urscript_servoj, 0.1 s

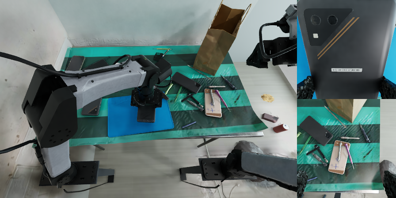R joints -13 78 99 -83 -6 -13, 283 -353 309, 48 0 -88, 2 -100 2, 94. L joints -50 118 93 -63 0 -45, 260 6 62, 2 -3 -100, -9 -100 2, 79. Camera -5 14 609, 48 -3 -88, -3 -100 1
servoj([-0.2214, 1.3591, 1.7349, -1.4530, -0.1009, -0.2258]) # right
rq_move(0) # right
servoj([-0.8683, 2.0575, 1.6300, -1.1041, 0.0028, -0.7847]) # left
rq_move(41) # left

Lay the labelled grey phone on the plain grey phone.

servoj([-0.7913, 1.9730, 1.5573, -1.1093, -0.0030, -0.7083]) # left
rq_move(151) # left
